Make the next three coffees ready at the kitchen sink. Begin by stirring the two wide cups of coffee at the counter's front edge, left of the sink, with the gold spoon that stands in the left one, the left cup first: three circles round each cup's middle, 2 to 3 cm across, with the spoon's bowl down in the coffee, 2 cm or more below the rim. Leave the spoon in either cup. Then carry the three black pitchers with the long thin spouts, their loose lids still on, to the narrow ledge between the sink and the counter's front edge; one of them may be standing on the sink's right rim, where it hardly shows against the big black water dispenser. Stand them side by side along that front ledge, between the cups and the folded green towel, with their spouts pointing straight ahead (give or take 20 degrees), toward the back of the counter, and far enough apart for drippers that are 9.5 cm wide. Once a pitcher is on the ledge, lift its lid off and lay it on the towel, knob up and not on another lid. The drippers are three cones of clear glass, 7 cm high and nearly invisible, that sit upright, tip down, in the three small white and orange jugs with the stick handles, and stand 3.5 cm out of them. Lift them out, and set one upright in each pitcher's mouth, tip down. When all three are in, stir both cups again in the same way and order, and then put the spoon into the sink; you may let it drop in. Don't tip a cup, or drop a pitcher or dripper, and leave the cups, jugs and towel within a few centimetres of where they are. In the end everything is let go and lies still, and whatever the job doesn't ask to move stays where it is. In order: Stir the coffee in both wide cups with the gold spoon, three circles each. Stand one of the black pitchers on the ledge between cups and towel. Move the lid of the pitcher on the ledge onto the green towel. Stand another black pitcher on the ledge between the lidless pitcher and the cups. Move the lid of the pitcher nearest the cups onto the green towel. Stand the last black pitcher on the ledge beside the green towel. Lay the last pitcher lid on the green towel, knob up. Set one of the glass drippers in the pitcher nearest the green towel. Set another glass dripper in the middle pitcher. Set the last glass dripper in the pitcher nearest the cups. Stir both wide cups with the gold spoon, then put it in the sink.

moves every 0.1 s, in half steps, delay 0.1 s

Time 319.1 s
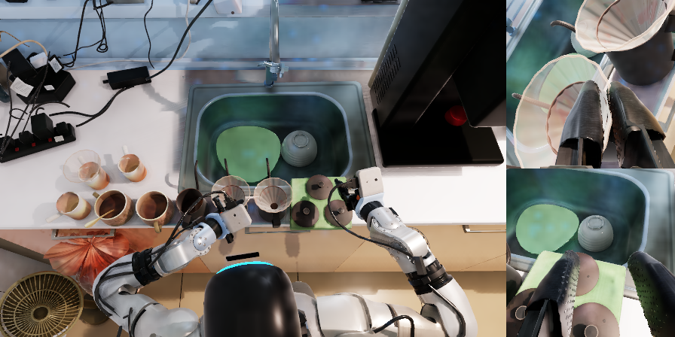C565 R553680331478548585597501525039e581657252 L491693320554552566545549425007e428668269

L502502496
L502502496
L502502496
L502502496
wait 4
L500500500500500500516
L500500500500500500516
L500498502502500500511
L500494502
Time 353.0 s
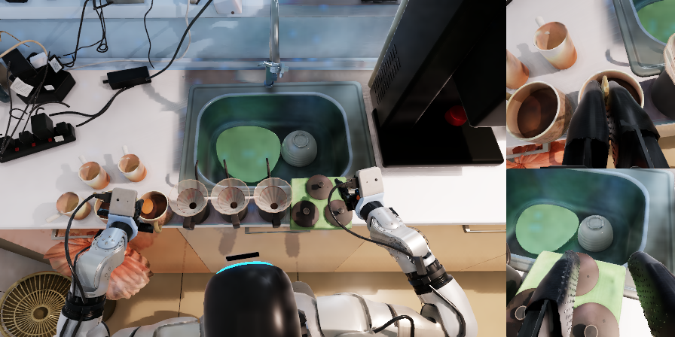C565 R553680331478548585597501525039e581657252 L428680321499559581598518488002e420662245

L524434506494498496498
L522468522491494491498
L521496534489490489498
L525526566487484483498
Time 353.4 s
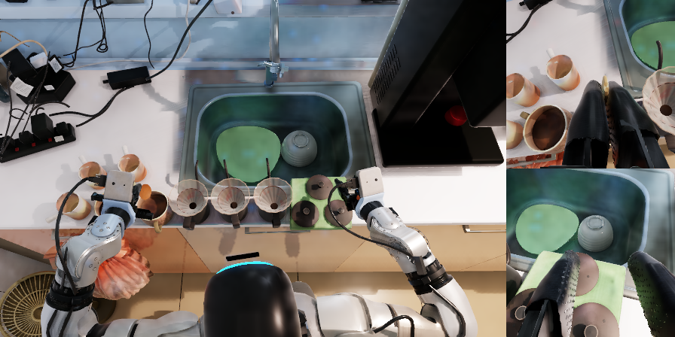C565 R553680331478548585597501525039e581657252 L433665324499557582598518489002e420653252

L529540589485478483498
L532546609485474481498
L525544616485470483498
L521536614489466485498
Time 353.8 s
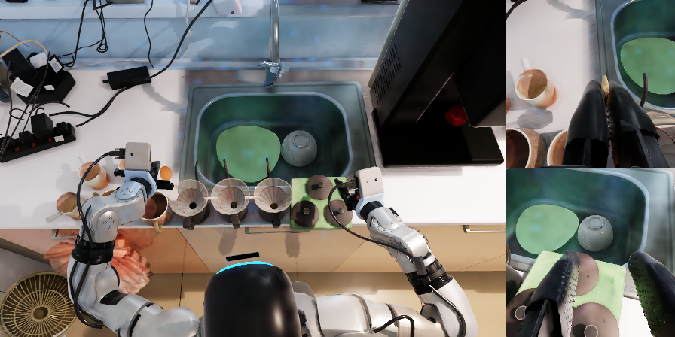C565 R553680331478548585597501525039e581657252 L442670344499562578600502499002e428654272

L518530606489464487498
L527530588491460481498
L538530577492456477498
L548532548492452473498
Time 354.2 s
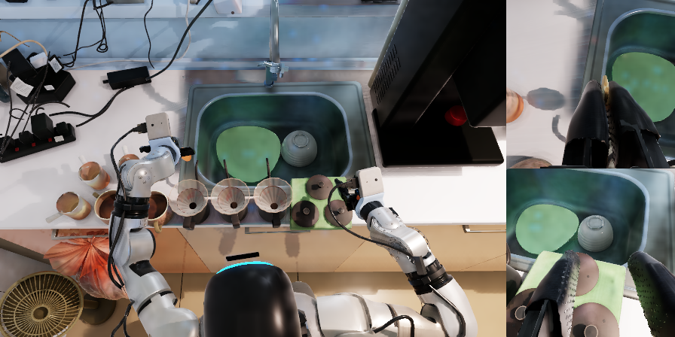C565 R553680331478548585597501525039e581657252 L449676359493567573598491518002e441654286

L552528524492450471498
L548518508494458473498
L544508503498466478498e545522512
L522498502501480488498e528514506
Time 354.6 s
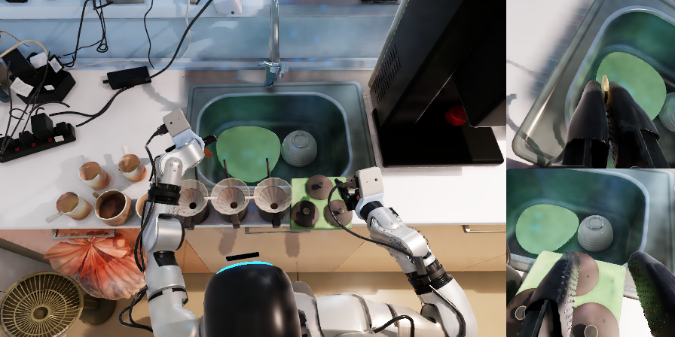C565 R553680331478548585597501525039e581657252 L458684363485574566587478544002e452657291

L508488503504492498498
L498478506506498504498
L506480504506502504498
L506482504504504504498
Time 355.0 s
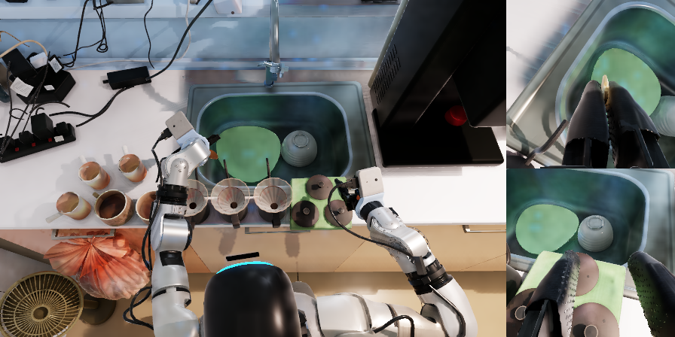C565 R553680331478548585597501525039e581657252 L459685363484576563582475551002e455659292

L510480505506504504498
L508486505504504502498
L504490502
L504494502
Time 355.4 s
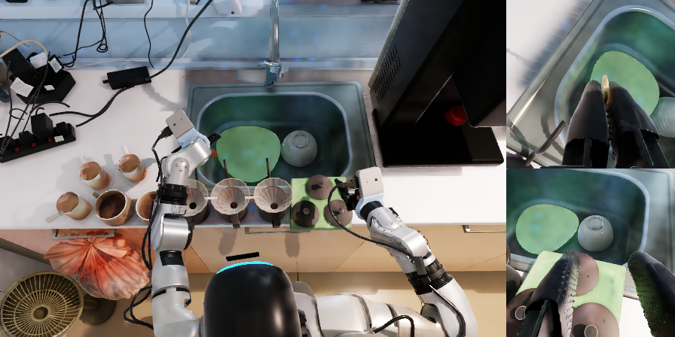C565 R553680331478548585597501525039e581657252 L460683363484574565583475549002e455659292

hold
hold
hold
hold
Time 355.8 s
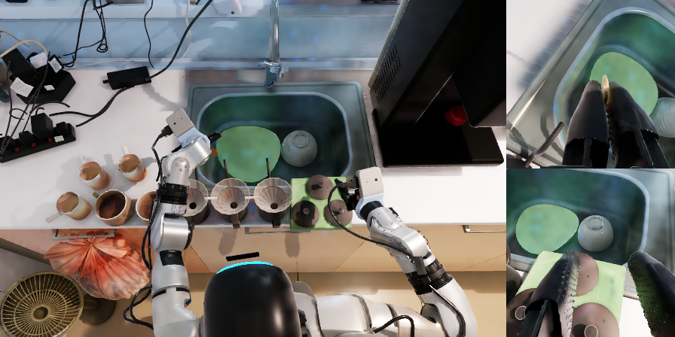C565 R553680331478548585597501525039e581657252 L460683364484574565584475549002e455658292

L500500500500500500540
L500500500500500500540
L500500500500500500534
L500500500500500500514
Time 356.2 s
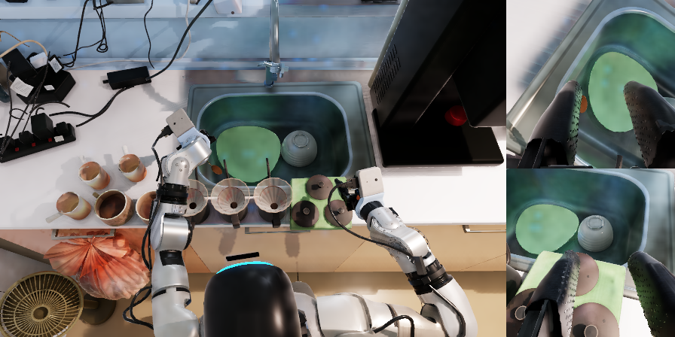C565 R553680331478548585597501525039e581657252 L460683364484574565584475549037e455658292

hold
hold
hold
hold
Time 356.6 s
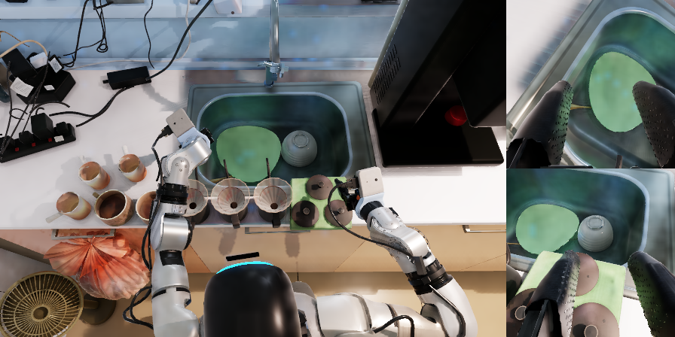C565 R553680331478548585597501525039e581657252 L460683364484574565584475549046e455658292

L481484484500500500516
L462468469500500500516
L463454465500502498509
L472448468
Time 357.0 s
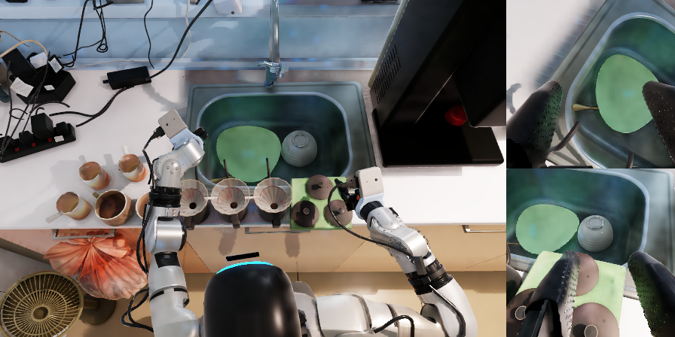C565 R553680331478548585597501525039e581657252 L455679361482574565583476550061e452659291

L487468481e496500500
L499484492e506504502
L498496498
L492498497
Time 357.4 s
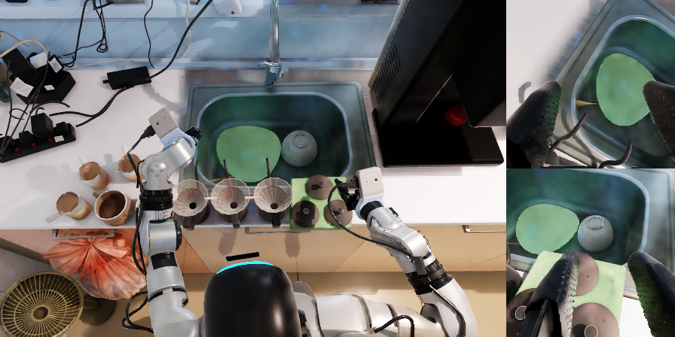C565 R553680331478548585597501525039e581657252 L453674358485574565584475548061e450659290

hold
L498504498
L498504500
hold
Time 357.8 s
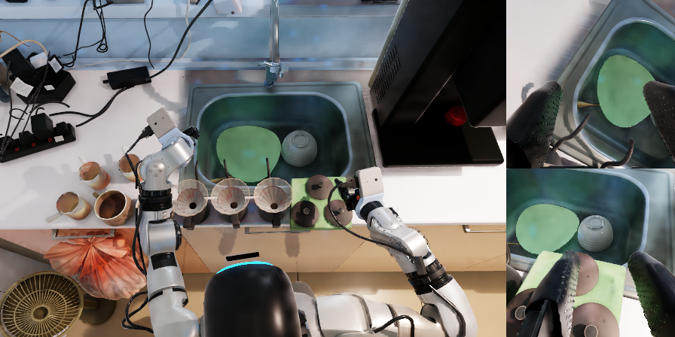C565 R553680331478548585597501525039e581657252 L453674358484574565584475549061e450659290

hold
hold
hold
hold
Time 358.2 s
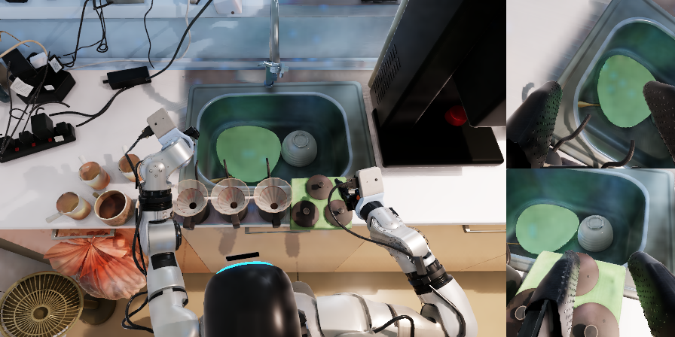C565 R553680331478548585597501525039e581657252 L453674358484574565584475549061e450659290

hold
hold
hold
hold
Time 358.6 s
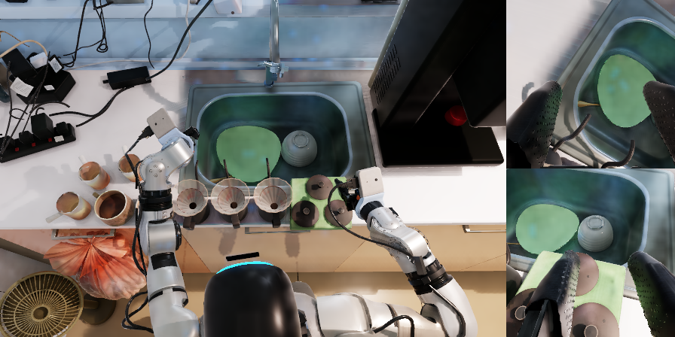C565 R553680331478548585597501525039e581657252 L453674358484574565583475549061e450659290

hold
hold
hold
hold
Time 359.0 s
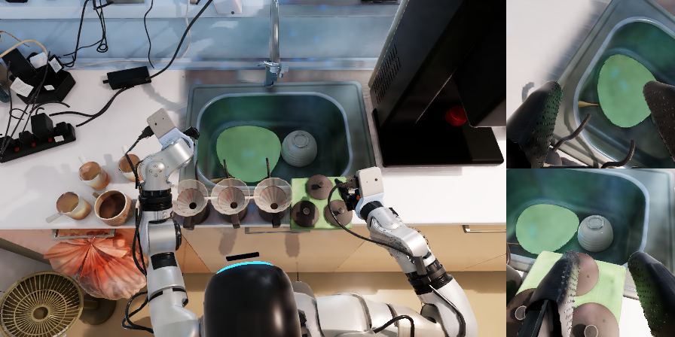C565 R553680331478548585597501525039e581657252 L453674358484574565583475549061e450659290

done
